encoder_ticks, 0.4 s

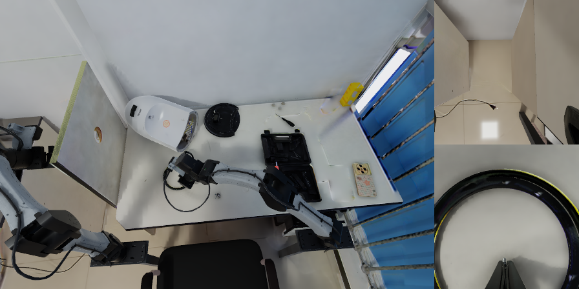R joints 62 146 122 -28 0 0, 294 162 20, 29 53 -80, 88 -47 0, 3. L joints 42 90 110 -89 19 37, 273 568 300, 47 -1 -88, 0 -100 1, 98. Camera -102 15 956, 51 -2 -86, -6 -100 -1
2757,3712,3432,1730,2052,2051,3,2520,3074,3299,1040,2260,2474,98

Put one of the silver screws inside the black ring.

2756,3713,3432,1740,2051,2051,0,2520,3074,3299,1040,2260,2474,98
